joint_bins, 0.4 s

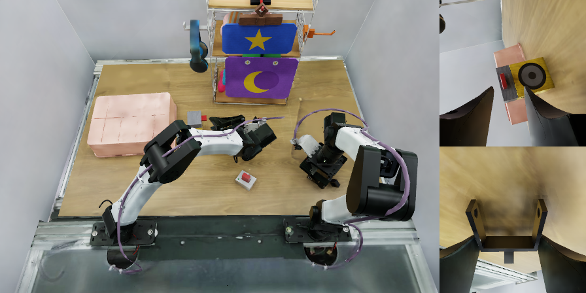R joints -10 80 38 -46 0 -57, 174 -367 22, 2 -1 -100, 72 -69 2, 72. L joints -61 136 95 -31 -75 21, 365 11 83, 87 41 -26, -25 -8 -97, 40. Camera -167 -19 861, 49 2 -87, -1 -100 -2

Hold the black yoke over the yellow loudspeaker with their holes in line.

128 128 128 127 128 128 96 128 128 128 128 128 128 124
